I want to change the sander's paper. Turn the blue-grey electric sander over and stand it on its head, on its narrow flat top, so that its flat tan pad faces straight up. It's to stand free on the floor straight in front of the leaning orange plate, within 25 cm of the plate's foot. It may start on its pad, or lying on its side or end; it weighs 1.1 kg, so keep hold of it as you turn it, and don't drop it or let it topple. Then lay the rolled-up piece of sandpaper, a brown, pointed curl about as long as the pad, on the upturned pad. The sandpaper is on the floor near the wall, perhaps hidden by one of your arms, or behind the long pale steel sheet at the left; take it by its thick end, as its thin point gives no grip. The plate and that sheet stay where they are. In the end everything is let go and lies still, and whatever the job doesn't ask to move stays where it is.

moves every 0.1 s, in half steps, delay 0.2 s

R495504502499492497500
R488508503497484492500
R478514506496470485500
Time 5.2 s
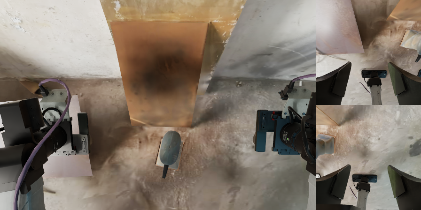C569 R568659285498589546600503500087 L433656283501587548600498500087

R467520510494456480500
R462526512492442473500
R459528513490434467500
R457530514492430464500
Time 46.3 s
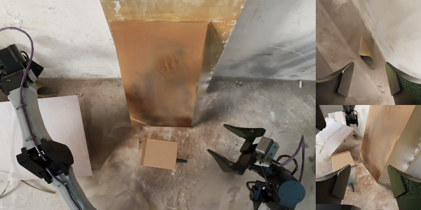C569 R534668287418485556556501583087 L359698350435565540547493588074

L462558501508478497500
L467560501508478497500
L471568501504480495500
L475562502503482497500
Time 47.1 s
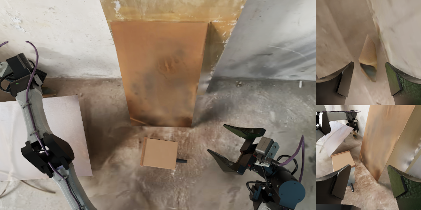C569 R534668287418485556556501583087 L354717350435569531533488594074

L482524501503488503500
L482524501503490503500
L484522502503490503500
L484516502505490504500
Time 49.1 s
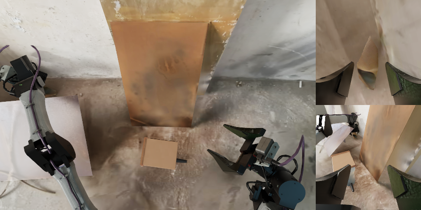C569 R534668287418485556556501583087 L352723352433568530527485595074

L488518488497496501460
L488518488497496501460
L490518487497496501463
L492522488496496500468
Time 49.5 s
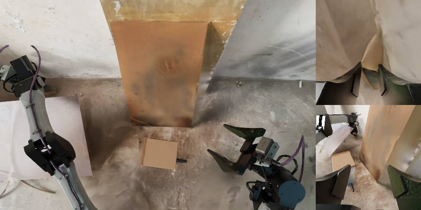C569 R534668287418485556556501583087 L351722352432567530526484595034

L497530486493498497486
L500542485489498495500
L500542485490498493500
L500542485490498493500
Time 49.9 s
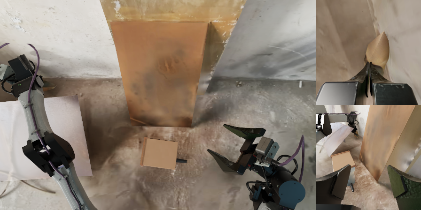C569 R534668287418485556556501583087 L350719353430565531526483595001

L503544484490500493500
L501544483490498493500
L503544484490498493500
L501544483490500493500
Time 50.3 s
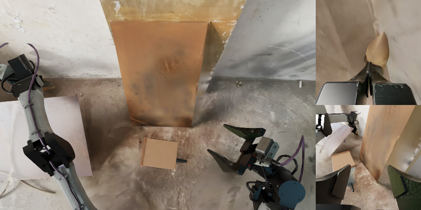C569 R534668287418485556556501583087 L350719353430564531526483595000

L501544483490500493500
L503546484490498493500
L503544484490498493500
L501544483490498493500
L501544483490500493500
L503544484490500493500
L500500500500500500500
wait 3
L503490497497504501500
L507476494496506500500
L510464491493510501500
L515450487492514503500
L517442486490516502500
L517430486492516503500
L511428494498512506500
L509436495500510504500
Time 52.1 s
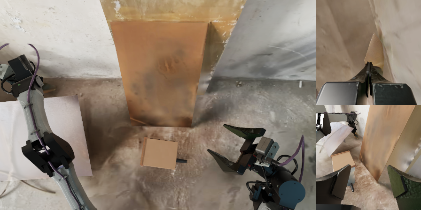C569 R534668287418485556556501583087 L351719351432566530529487595000

L509446495501508503500
L509456495499506502500
L508460497499506502500
L506460496
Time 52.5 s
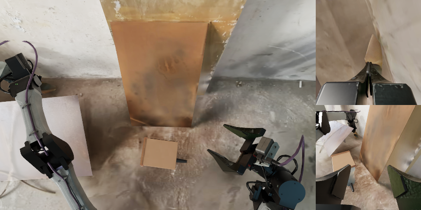C569 R534668287418485556556501583087 L352715351432566532532487594000

L505460498
L505460498
L505458498
L505460498
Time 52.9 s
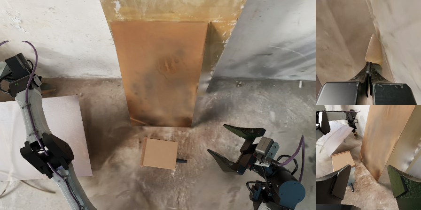C569 R534668287418485556556501583087 L352716351432566532532488594000

L505460498
L505460498
L505460498
L505460498
L506466502502504501540
L505470504504504502540
L503478508506504501540
L504492511505502498528
L503492512507502499522
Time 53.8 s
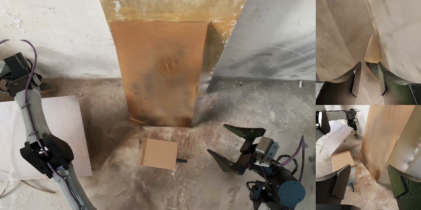C569 R534668287418485556556501583087 L352714351432566532532488594041

L502492516510500498509
L502502516508500497500
L501506518509500495500
L500512515506500496500
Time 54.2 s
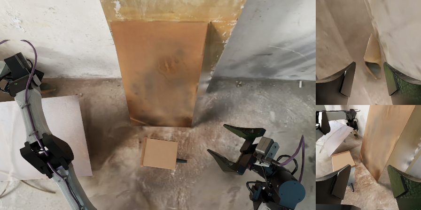C569 R534668287418485556556501583087 L352714351433566533533486594066

L502522510504500495500
L504524502
L504520502
L502508505
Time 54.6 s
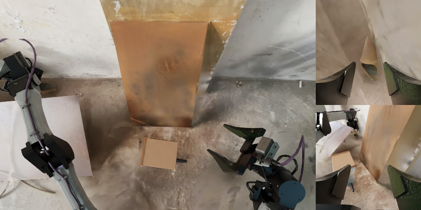C569 R534668287418485556556501583087 L352714353433565535533483593066

L499496508
L499496508
L499496508
L499496508
L499496508
L498496506
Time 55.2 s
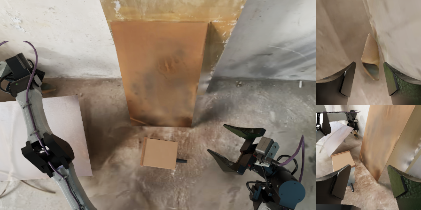C569 R534668287418485556556501583087 L353717353434567534532484593066

L498496506
L498496506
L498498504
L498498504
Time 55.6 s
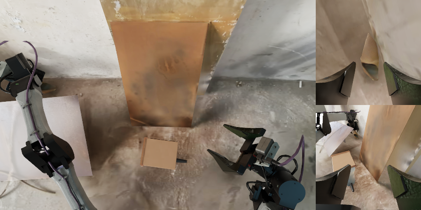C569 R534668287418485556556501583087 L353716353434566535532483593066

L498498504
L498498504
L498498504
L498498504
L498498504
L498498504
L498498504
L498498504
L498512504501500498500
L498528504499498497500
L498528504
L500536500
L501538498497498497500
L501538498
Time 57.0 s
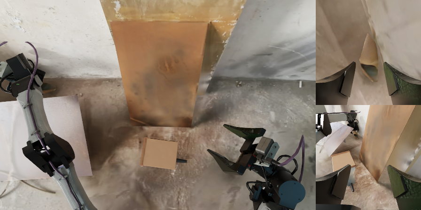C569 R534668287418485556556501583087 L352718354434566535532482593066

L497526501499498497500
L500532500
L500532500497498497500
L499534497
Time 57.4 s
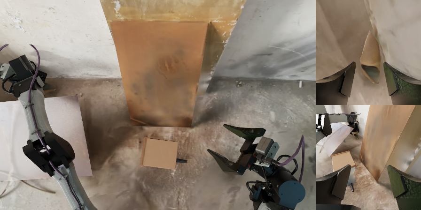C569 R534668287418485556556501583087 L352722354435567534531483593066

L498536499
L501532498494498498500
L501528498
L500524496
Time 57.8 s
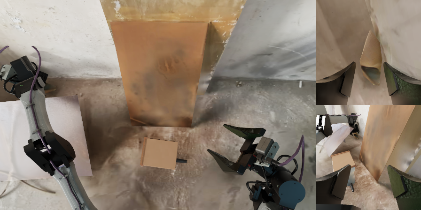C569 R534668287418485556556501583087 L352724354435568534530483594066

L505520489493500497500
L505514489494500498500
L505514489494500498500
L504512491494500498500
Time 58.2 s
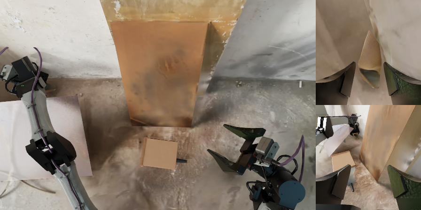C569 R534668287418485556556501583087 L352726355435568534530482594066

L499490497
L498486499
L498486499
L498488499
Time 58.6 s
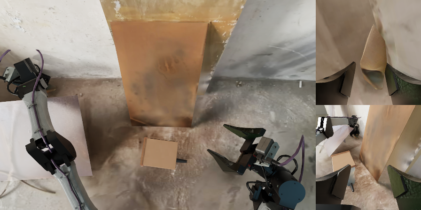C569 R534668287418485556556501583087 L353729354436569532530484594066

L499488497
L500494496
L502498496
L502498496
